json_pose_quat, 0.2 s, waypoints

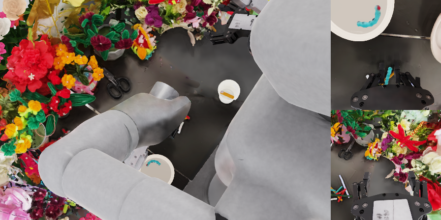R 268 -226 229, 82 11 -56, 15 -99 3, 70. L 252 21 16, 0 0 -100, 99 10 0, 17. Camera 63 261 1249, 17 -23 -96, -81 -59 0
{"right": {"position": [0.268, -0.226, 0.229], "rotation": [0.024, -0.881, -0.073, -0.467], "gripper": 0.070}, "left": {"position": [0.252, 0.021, 0.016], "rotation": [0.002, -0.670, -0.742, 0.001], "gripper": 0.017}}

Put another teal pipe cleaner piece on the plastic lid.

{"left": {"position": [0.253, 0.020, 0.012], "rotation": [0.002, -0.668, -0.744, 0.002], "gripper": 0.002}}
